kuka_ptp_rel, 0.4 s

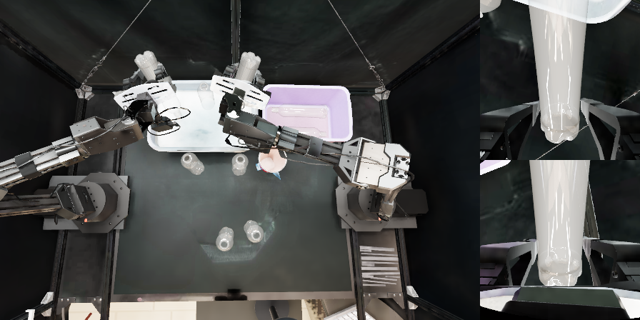R joints -18 29 -30 -62 86 -83, 353 -35 279, 84 -20 -50, 31 94 15, 50. L joints 29 -11 26 69 60 73, 350 226 282, 88 3 -47, -16 96 -24, 50. Camera -2 0 857, 18 -3 -98, 0 -100 3

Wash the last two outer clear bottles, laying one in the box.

R: PTP_REL {A1 -2.12, A2 -4.82, A3 6.35, A4 6.11, A5 -0.88, A6 5.20}
R: GRIP(25.5)
L: PTP_REL {A1 -3.33, A2 2.58, A3 -2.14, A4 0.95, A5 3.45, A6 -6.52}
L: GRIP(25.3)
